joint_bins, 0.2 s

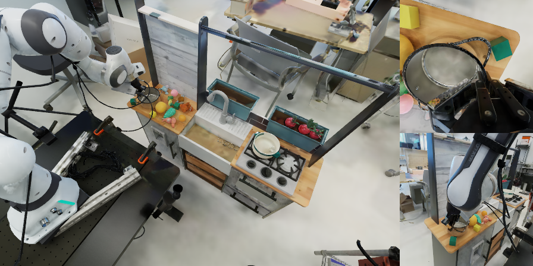R joints 29 58 -7 -101 15 168 -5, 608 237 49, 16 3 -99, -29 96 -2, 7. Camera 134 -515 926, 44 29 -85, 56 -83 0

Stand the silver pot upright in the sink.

126 128 130 128 127 128 127 0
